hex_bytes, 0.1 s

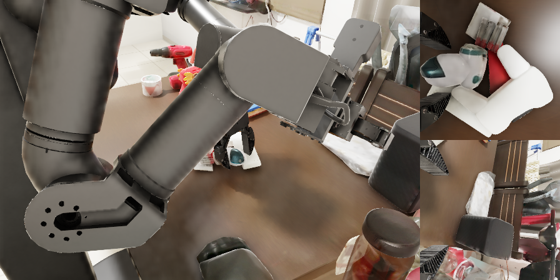R 261 325 512, 56 58 59, 72 3 -70, 105. L 75 562 727, 18 98 1, 77 -14 62, 72. Camera 598, 0 56 83, 100 1 0

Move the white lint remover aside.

8008008008008008000008037F9804800800800512
